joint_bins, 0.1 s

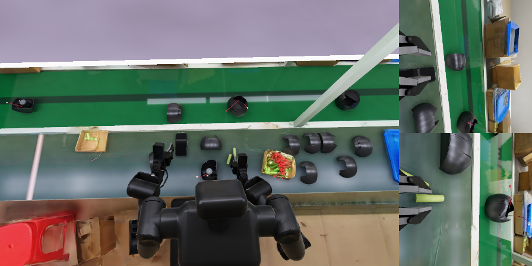R joints 28 -23 19 -126 -28 33 -33, 327 -162 43, 76 1 -65, 2 -100 0, 25. L joints 22 14 11 -159 32 77 11, 355 223 218, 80 -12 -59, -14 -99 2, 38. Camera 48 57 1369, 31 0 -95, -2 -100 0

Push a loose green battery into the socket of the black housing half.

127 129 129 131 129 126 129 59 128 128 128 128 128 128 128 88
